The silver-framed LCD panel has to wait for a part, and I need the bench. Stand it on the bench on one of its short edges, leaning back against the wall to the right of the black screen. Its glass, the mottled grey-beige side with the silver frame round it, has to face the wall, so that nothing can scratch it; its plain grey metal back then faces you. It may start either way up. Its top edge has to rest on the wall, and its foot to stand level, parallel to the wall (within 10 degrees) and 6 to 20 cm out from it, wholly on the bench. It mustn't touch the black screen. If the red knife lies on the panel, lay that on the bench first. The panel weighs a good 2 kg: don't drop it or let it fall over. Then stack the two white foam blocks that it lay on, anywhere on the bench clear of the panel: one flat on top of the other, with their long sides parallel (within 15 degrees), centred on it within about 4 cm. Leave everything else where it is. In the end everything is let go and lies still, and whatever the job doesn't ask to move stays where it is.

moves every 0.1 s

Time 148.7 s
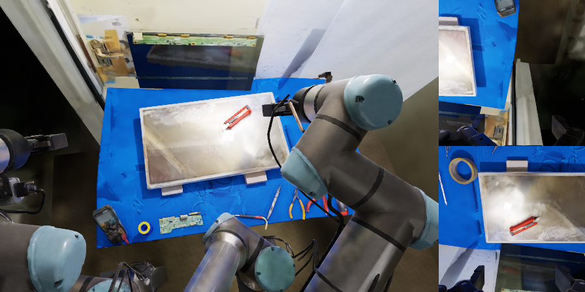C567 R551642337492587549402502481087 L410644309490587548402499480087

R498510506498504501500
R496519512496509502500
R491541524492519504500
R487559534488527506500
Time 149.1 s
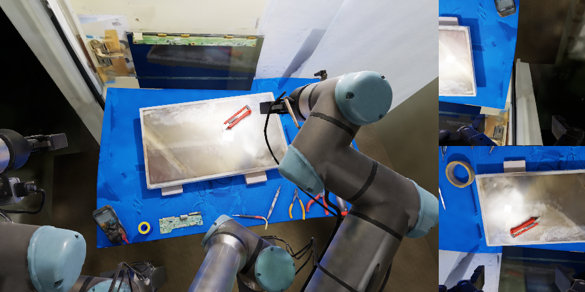C567 R550646340494588546401500488087 L410644309490587548402499480087

R483575544485535507500
R480586550483540508500
R478594553482542508500
R477598554481543508500
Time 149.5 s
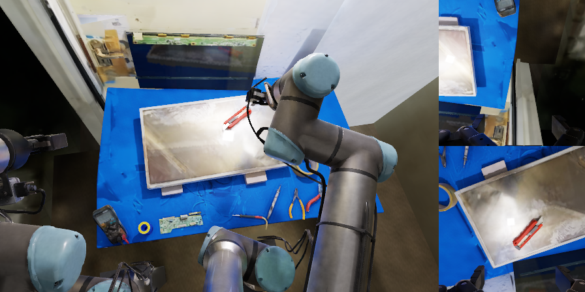C567 R547665351500594534402493520087 L410644309490587548402499480087

R477602552482542508500
R478604551482541508500
R479605548484538507500
R481606545484536507500
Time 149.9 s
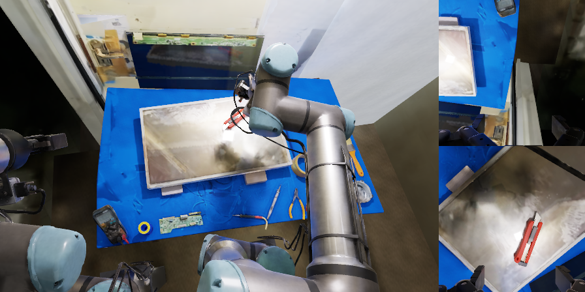C567 R542690364503598519415492553087 L410644309490587548402499480087

R483605538487531506500
R485604533488527505500
R489589524492519504500
R492574517494514503500
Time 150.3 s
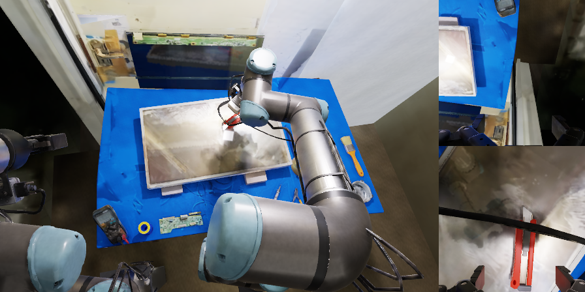C567 R538714372501600509430495571087 L410644309490587548402499480087

R495556510496508502500
R497542505498505501500
R498527502
R498517501
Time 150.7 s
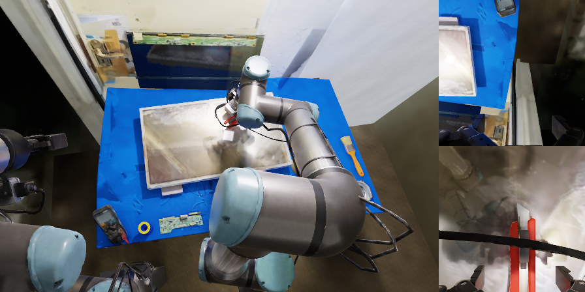C567 R538725374501600506434496575087 L410644309490587548402499480087

R499509500
R499505500
R499503500
hold
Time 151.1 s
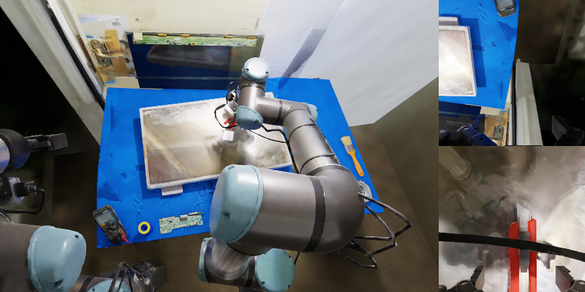C567 R537727374501600506435496576087 L410644309490587548402499480087

hold
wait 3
R500500501500500500460
R499500501500500500460
R499500502500500500460
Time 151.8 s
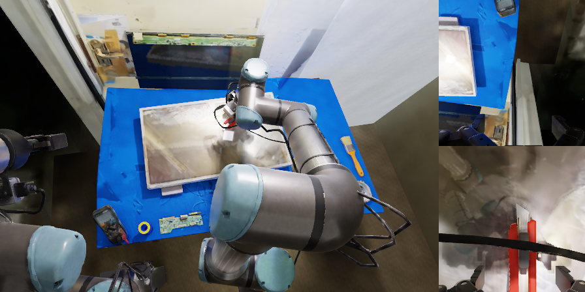C567 R537727374501600506435496576084 L410644309490587548402499480087

R498500503
R499499503500500500460
R499499502500500500460
R500499501500500500460
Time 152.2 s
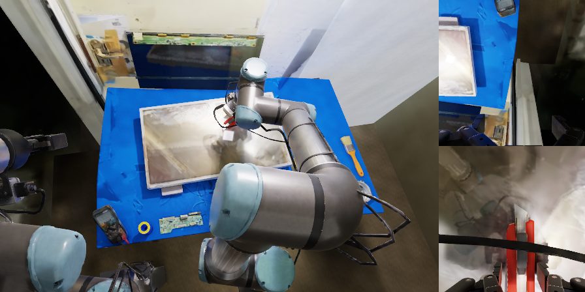C567 R537728375501600506435496576046 L410644309490587548402499480087

R500499501500500500460
R500487500500500500460
R500476500500500500466
R498463481500507500466
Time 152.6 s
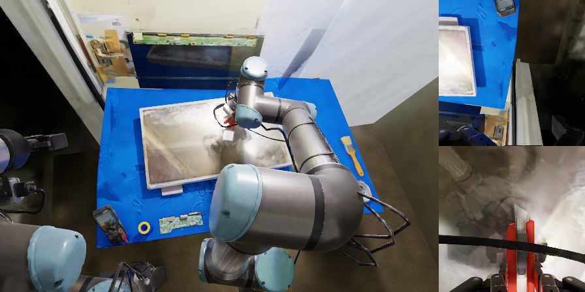C567 R537726374501600506435496576035 L410644309490587548402499480087

R496454463500513501466
R493463435499522501490
R491475413498528501490
R489487398498533501490
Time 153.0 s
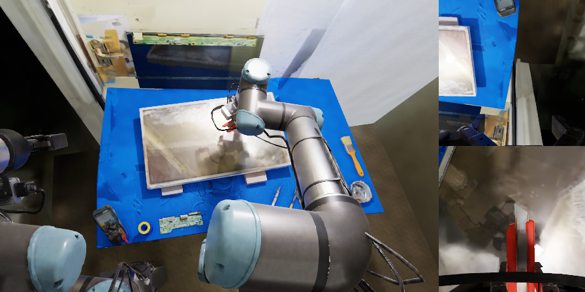C567 R535717361501600505447496585035 L410644309490587548402499480087

R489495390498536501490
R488500385498537501490
R488502384498538501490
R487505383498538502490
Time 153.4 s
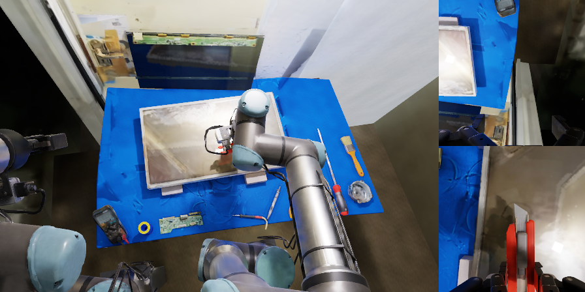C567 R532716334501600503475498597035 L410644309490587548402499480087

R487506383498539502490
R488524391498536502490
R489542400498533501490
R492563427498524501490
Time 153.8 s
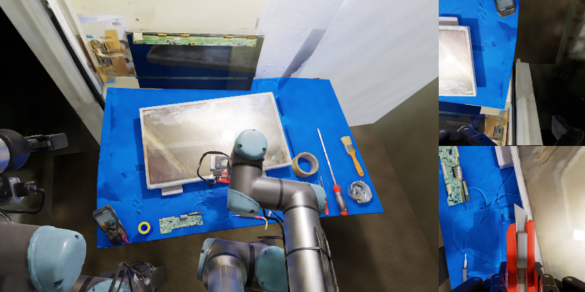C567 R529721307500600501505499600035 L410644309490587548402499480087

R495578451499517501490
R497573472500510500490
R499563485500505500490
R499547492
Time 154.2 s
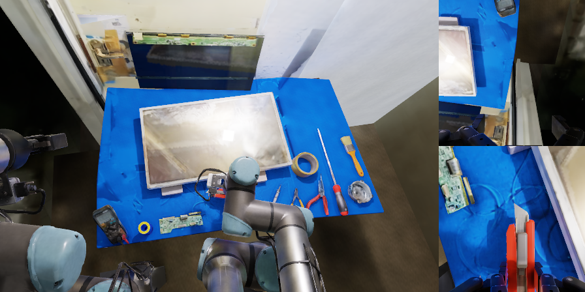C567 R527738299500600500516500599035 L410644309490587548402499480087

R500535496
R500522498
R500513499
R500507499
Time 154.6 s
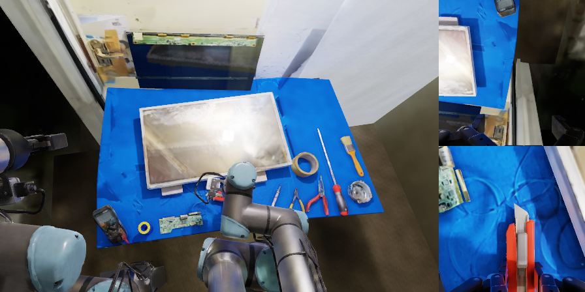C567 R527744298500600500517500599035 L410644309490587548402499480087

R500503500
hold
hold
hold
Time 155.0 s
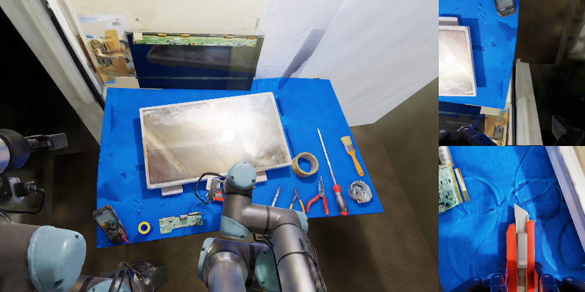C567 R527745298500600500517500599035 L410644309490587548402499480087

hold
R500500500500500500522
R500500500500500500522
R500500500500500500522
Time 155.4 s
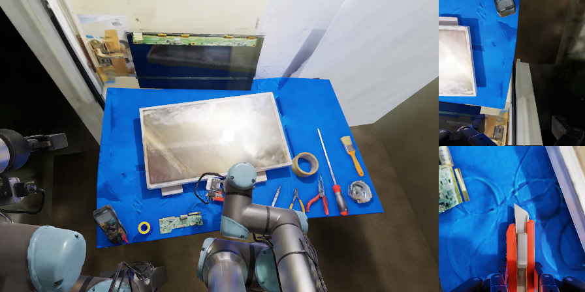C567 R527745298500600500517500599035 L410644309490587548402499480087

R500500500500500500522
R500500500500500500522
R500500500500500500507
hold
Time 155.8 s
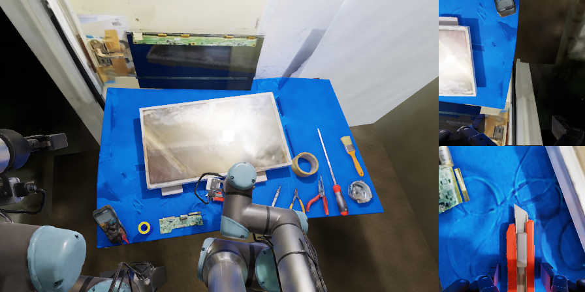C567 R527745298500600500517500599056 L410644309490587548402499480087

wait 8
R500488500
R500477500
R501452501
R501430502
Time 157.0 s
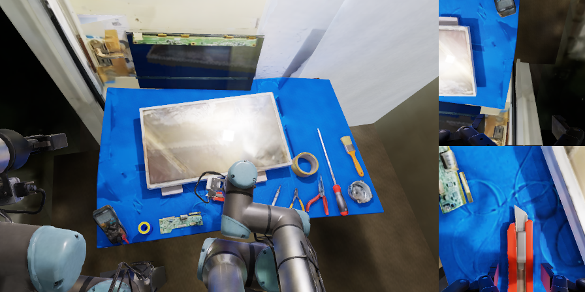C567 R527740298500600500517500599056 L410644309490587548402499480087

R508413509504496502500
R514402516507492504500
R529408533515484509500
R541417547521476512500
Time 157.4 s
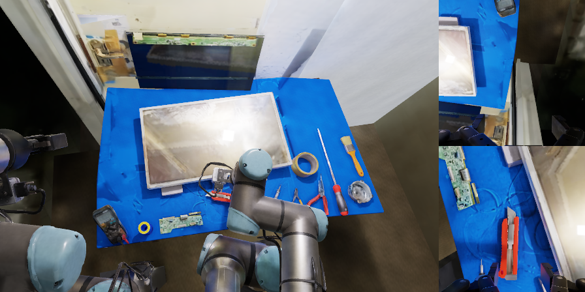C567 R531719302496600505510495599056 L410644309490587548402499480087

R554436563528469515500
R564452573533464517500
R571464581536461519500
R576471586539459520500
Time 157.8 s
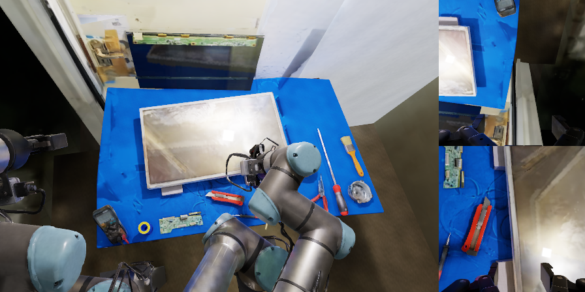C567 R543707317479595523486474596056 L410644309490587548402499480087

R581475591541457521500
R585477594543456522500
R588478596544455523500
R590479597544455523500
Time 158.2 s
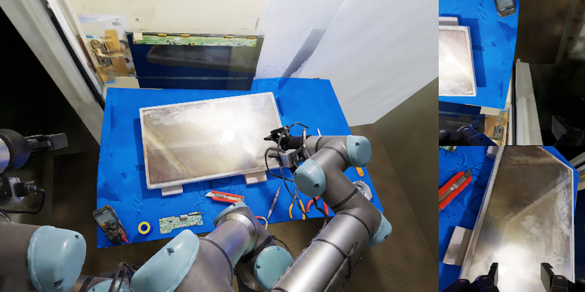C567 R559701336453580537464444575056 L410644309490587548402499480087

R590487597544455524500
R590495597544456524500
R584518590541459523500
R578539584538462521500
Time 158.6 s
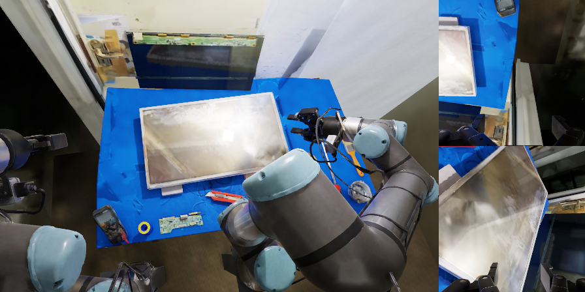C567 R579699357426556538457418537056 L410644309490587548402499480087

R563563568531469517500
R547581552524477513500
R529580534516485509500
R517572520510491506500
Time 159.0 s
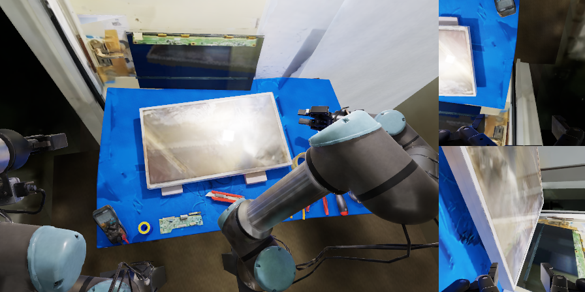C567 R592715371413538530462408508056 L410644309490587548402499480087

R508551511505495503500
R504532506503498501500
R502517503
R501508502
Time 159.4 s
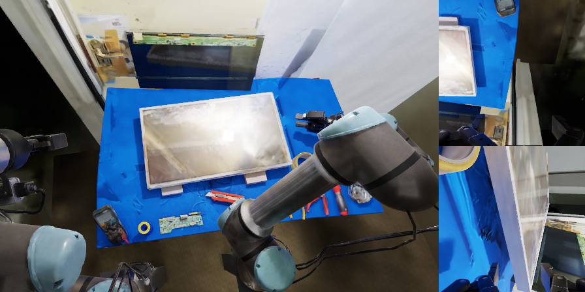C567 R593725373411536529464407504056 L410644309490587548402499480087

R501504501
R500502500
hold
hold
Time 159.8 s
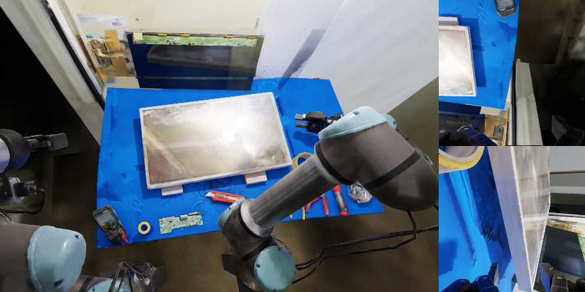C567 R593726373411536529463407504056 L410644309490587548402499480087

hold
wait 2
R490503499500500500532
R479507497500500500532
R465511495500500500532
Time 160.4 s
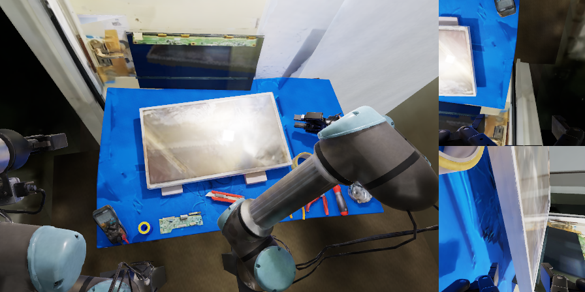C567 R591727373411536529464407504060 L410644309490587548402499480087

R453514494500500500532
R449513493500500500524
R448511492500500500509
R454508492
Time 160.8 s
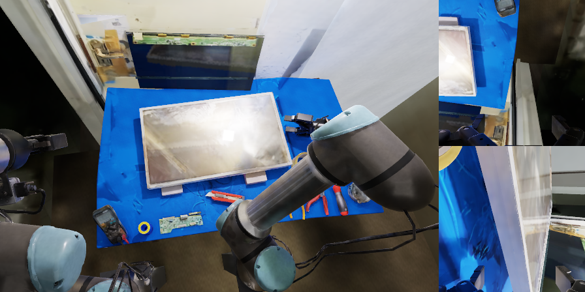C567 R580730371411536529464407504088 L410644309490587548402499480087

R460505493
R466503494
R470502495
R479501496
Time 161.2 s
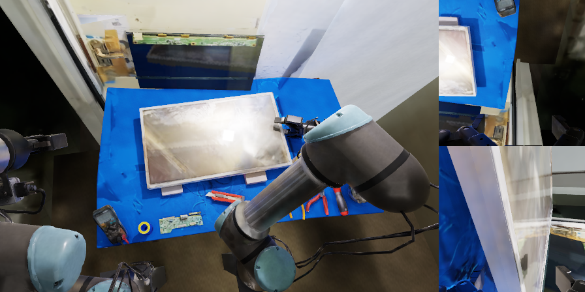C567 R571731370411536529464407504088 L410644309490587548402499480087

R486500498
R492500499
R496499500
hold
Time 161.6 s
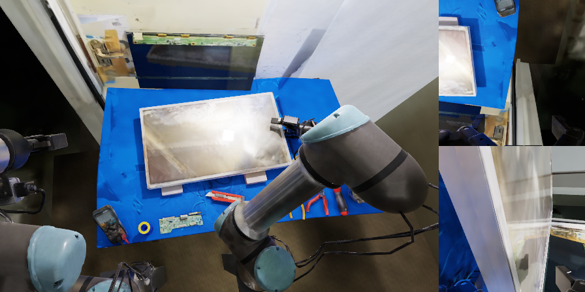C567 R569732369411536529464407504088 L410644309490587548402499480087

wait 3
R499495498503498499500
R499491496506497498500
R499487494510496496500
R499484493512495495500
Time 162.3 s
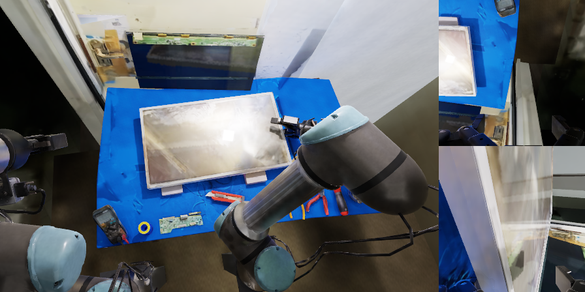C567 R568730369411536529462407499088 L410644309490587548402499480087

R499482493512495495500
R499479493512495495500
R498466493509497496500
R497454493506498496500
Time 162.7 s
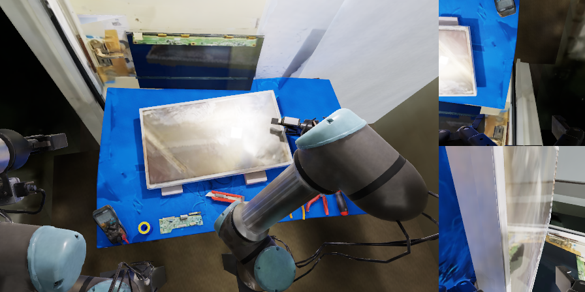C567 R567724367412537529459410489088 L410644309490587548402499480087

R492433492504499495500
R487416491502500494500
R479401490502500492500
R472391489501500490500
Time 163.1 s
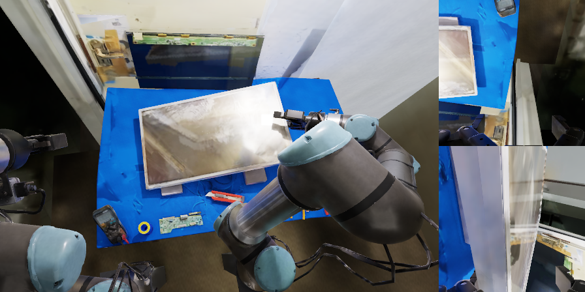C567 R565706365413540529455412487088 L410644309490587548402499480087

R462388489501501488500
R455387490500501487500
R446389491500501485500
R439392493499501484500
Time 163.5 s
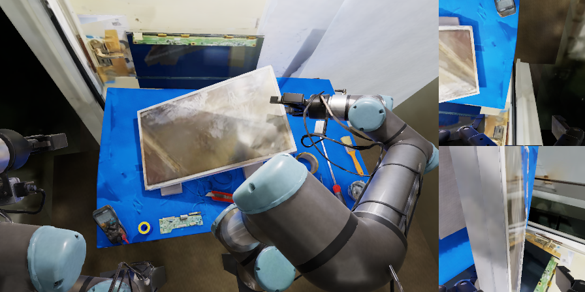C567 R554679363418549530445417487088 L410644309490587548402499480087

R431396493500500482500
R425400493500500481500
R418406490502500479500
R413411487503500478500
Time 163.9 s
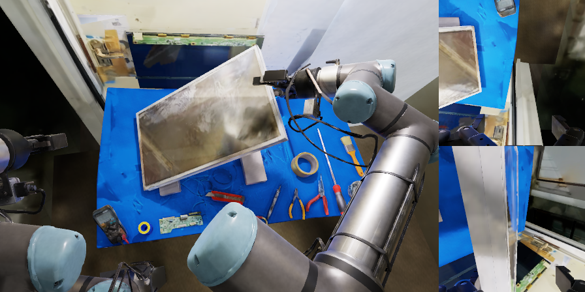C567 R537656362427562529433427487088 L410644309490587548402499480087

R407418484504501477500
R403424481505501477500
R398432479506501476500
R394438478506501475500
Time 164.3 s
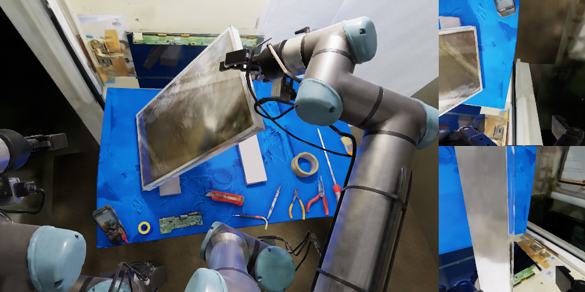C567 R514637358441575531420442486088 L410644309490587548402499480087

R391445478506500474500
R388451478507500474500
R392459479506501475500
R395465480506501477500
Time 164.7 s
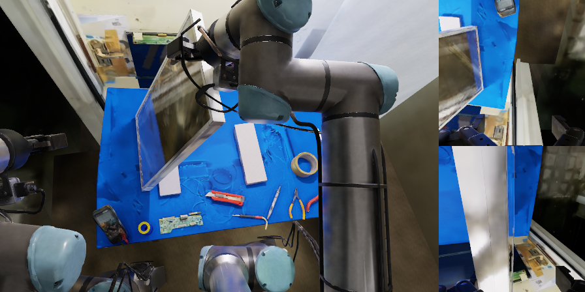C567 R488626353459585534409462483088 L410644309490587548402499480087

R405473482506501479500
R413479484505500481500
R425485486505500484500
R433489487504500486500
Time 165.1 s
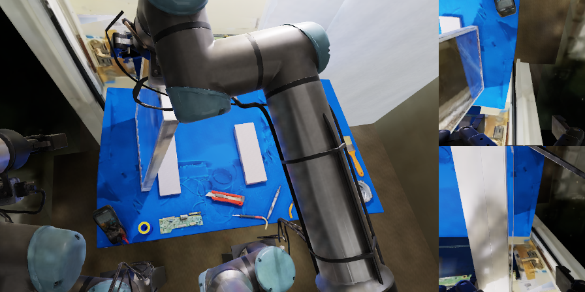C567 R466620349473589537404478482088 L410644309490587548402499480087

R444493489503500488500
R451496491503500489500
R466498494502500492500
R478499496501500495500
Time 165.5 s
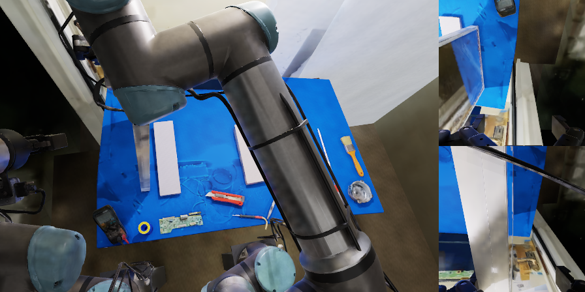C567 R454619347481590540402488482088 L410644309490587548402499480087

R488500498500500497500
R494501500
R497501500
R498501501
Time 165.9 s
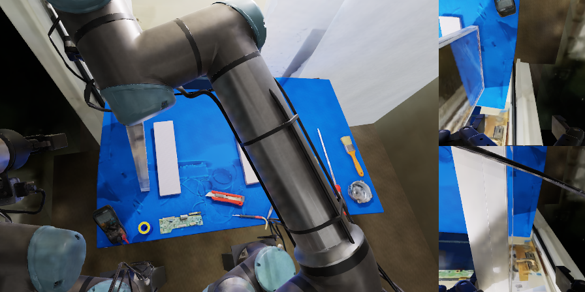C567 R452619346483590540402489482088 L410644309490587548402499480087

hold
hold
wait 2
R495501500501500498460
R490501499501500496460
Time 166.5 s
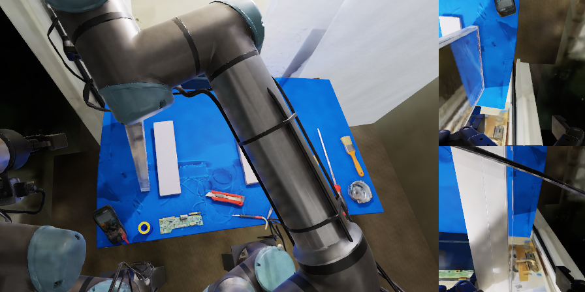C567 R452619347483590540402490482088 L410644309490587548402499480087

R485500497501500494460
R481500496502500493490
R479499496502500493460
R478499496502500493460
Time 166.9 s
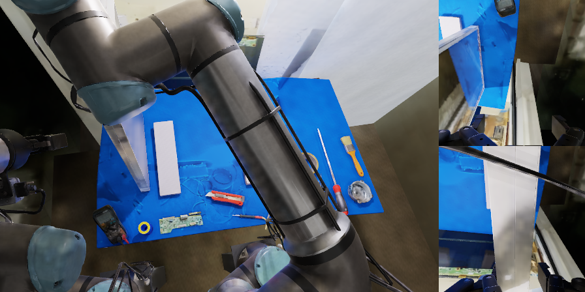C567 R447619346488591541402495482048 L410644309490587548402499480087

R483498497501500494460
R487497497501500495460
R493496498500500497460
R496495499500500498466
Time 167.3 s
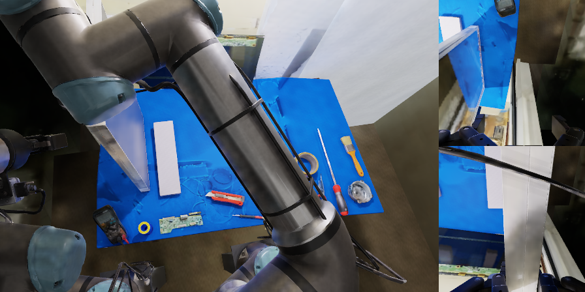C567 R444619345492591541402500482032 L410644309490587548402499480087

R498487500500500499468
R499480500501500500468
R503468501501501500468
R505459502
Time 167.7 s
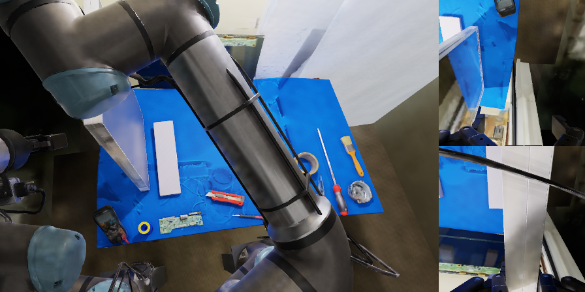C567 R443615345493591541402501482032 L410644309490587548402499480087

R517457505501505501490
R528457508501508501490
R550464515501515501490 L510504507501504499500
R568471519501520500490 L519507513503508498500
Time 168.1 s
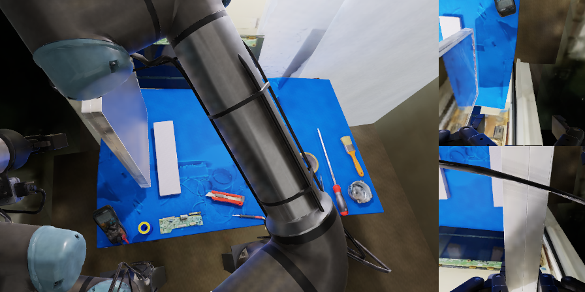C567 R449607347495591541401500488032 L411644309490587549402500481087

R588479525501526500490 L541516528506517496500
R603483528501530500490 L559523540508524494500
R614487530502534500490 L577529551511531493500
R620492532501536500490 L589534559513536492500
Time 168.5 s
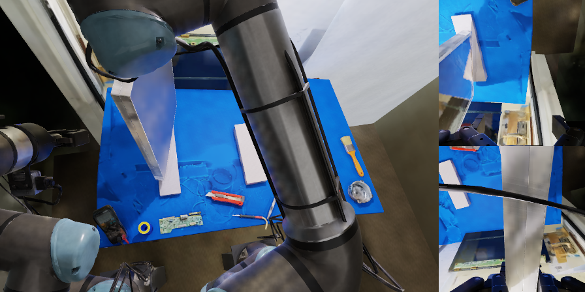C567 R472603354506591541401501512032 L423649318503584554400505499087

R624493532501537500490 L597536563514540491500
R626494532501537500490 L601538565514541491500
R627494532501537500490 L603538565515542490500
R627494532502537500490 L603539565515542490500
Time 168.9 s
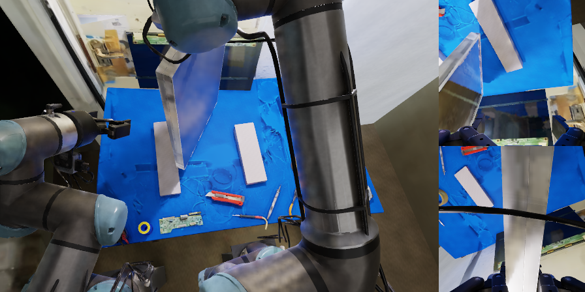C567 R502602362518591537409501541032 L447657334529576558406511533087

R627494532502538500490 L603539565515543490500
R627494532502538500490 L603539565515543490500
R627494532501538500490 L603539564515542490500
R627493533501538500490 L603539564515542490500
